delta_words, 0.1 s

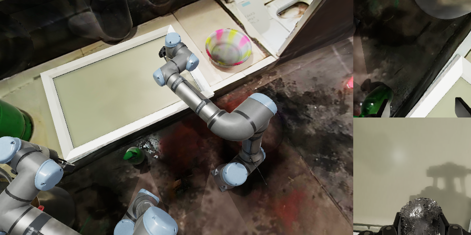R -17 1017 646, 0 100 -1, 83 0 55, 50. L -482 845 102, 0 100 0, -91 0 42, 83. Camera 1263, 0 94 35, 100 0 0

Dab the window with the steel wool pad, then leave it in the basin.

R right 47 up 4 away 54 cw 7 close 40 L right 0 open 1
